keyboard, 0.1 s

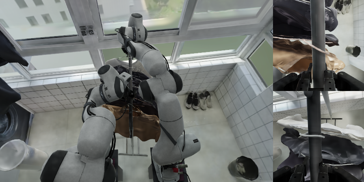R -60 937 877, -17 99 0, 99 17 2, 24. L -34 933 483, 36 93 2, 93 -36 5, 23. Camera 2300, 0 86 51, 100 0 0

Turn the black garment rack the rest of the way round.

R> d1 f1 x24 L> r1 e1 x23
